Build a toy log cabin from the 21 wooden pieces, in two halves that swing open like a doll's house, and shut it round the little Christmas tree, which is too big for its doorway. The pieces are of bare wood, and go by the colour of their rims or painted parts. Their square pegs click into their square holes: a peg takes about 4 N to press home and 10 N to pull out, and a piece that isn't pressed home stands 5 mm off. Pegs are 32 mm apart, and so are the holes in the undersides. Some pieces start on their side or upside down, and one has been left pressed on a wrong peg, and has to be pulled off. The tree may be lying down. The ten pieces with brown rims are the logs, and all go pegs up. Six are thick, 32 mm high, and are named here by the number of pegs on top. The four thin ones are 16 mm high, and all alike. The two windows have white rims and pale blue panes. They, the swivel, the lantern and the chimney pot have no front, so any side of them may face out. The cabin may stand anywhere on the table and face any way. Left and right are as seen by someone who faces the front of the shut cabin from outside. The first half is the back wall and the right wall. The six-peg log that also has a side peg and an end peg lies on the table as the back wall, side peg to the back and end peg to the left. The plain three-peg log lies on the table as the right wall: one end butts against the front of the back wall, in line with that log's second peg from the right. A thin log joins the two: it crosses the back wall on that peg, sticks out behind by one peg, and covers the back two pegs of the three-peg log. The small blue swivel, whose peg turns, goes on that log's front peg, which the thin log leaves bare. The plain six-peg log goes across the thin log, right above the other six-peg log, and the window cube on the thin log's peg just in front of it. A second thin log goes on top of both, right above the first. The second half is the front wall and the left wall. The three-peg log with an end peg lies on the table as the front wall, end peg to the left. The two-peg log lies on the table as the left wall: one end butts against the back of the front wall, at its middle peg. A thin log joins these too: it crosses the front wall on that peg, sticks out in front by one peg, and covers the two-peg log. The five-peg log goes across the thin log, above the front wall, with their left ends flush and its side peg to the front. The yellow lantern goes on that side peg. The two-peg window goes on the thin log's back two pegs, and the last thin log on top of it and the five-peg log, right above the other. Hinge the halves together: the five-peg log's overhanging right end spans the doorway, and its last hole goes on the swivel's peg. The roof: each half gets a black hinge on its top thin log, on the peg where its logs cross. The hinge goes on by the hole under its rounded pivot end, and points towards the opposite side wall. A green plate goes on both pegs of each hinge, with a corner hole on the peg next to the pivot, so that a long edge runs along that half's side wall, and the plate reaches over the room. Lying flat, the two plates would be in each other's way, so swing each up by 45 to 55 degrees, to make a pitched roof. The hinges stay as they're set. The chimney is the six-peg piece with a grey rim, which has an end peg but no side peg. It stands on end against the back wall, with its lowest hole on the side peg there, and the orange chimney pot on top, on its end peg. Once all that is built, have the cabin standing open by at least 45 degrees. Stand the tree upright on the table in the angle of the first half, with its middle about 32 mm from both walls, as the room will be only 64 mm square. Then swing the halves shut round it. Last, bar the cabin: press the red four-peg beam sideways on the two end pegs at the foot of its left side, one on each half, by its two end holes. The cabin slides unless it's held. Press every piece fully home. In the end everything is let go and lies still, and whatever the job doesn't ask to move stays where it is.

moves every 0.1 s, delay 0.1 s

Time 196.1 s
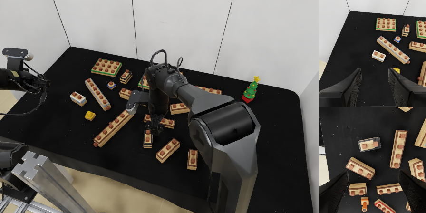C551 R495658357499600502514498599088 L401632383508575566599502485048

R482527503497490498500
R485522503498491499500
R488516503499493499500
R492514503500495500500
R495512503
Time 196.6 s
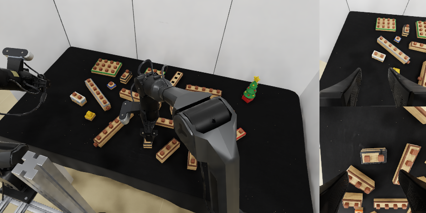C551 R490666357501600498505502600088 L401632383508575566599502485048

R496511503
R498511501
R498512499
R499512498
R499513498
